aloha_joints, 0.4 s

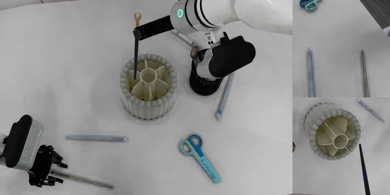R joints 70 87 -115 -67 -103 -68 27, 481 4 274, 32 48 -82, -40 85 34, 5. L joints -37 -96 100 34 103 86 -56, 279 220 39, -20 -49 -85, -93 37 0, 23. Camera 96 49 1029, 32 -5 -95, -14 -99 0
[-0.642, -1.671, 1.740, 0.594, 1.793, 1.509, -0.974, 0.36, 1.215, 1.522, -1.999, -1.175, -1.797, -1.186, 0.463, 0.08]

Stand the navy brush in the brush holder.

[-0.642, -1.671, 1.740, 0.594, 1.793, 1.509, -0.974, 0.37, 1.045, 1.492, -2.036, -1.419, -1.929, -1.010, 0.312, 0.00]
